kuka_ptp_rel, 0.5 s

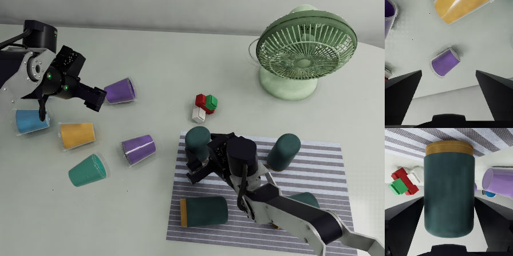R joints 28 125 63 35 -11 -6, 461 4 76, 66 59 -47, -66 75 0, 69. L joints 2 129 117 -52 7 22, 540 291 152, 43 -11 -89, 35 94 5, 87. Camera 146 -9 744, 47 5 -88, 9 -100 0

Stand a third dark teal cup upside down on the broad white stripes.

R: PTP_REL {A1 -0.64, A2 -5.53, A3 -4.76, A4 -1.58, A5 -0.46, A6 1.86}
R: GRIP(87.4)
L: GRIP(87.6)
